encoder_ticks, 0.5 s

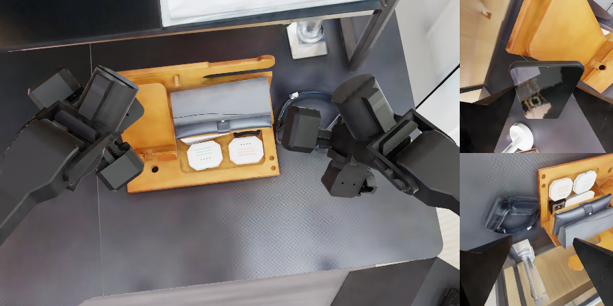R joints -17 84 61 -33 1 -134, 326 -206 148, 49 29 -82, 16 90 41, 84. L joints 19 114 103 -57 -23 24, 388 139 166, 51 6 -86, -75 -45 -48, 75. Camera 100 -26 961, 25 -4 -97, -17 -99 0
1852,3001,2744,1678,2054,527,84,2265,3347,3221,1394,1787,2324,75

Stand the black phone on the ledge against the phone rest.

1852,3001,2744,1678,2054,527,84,2222,3411,3399,1339,1787,1755,69
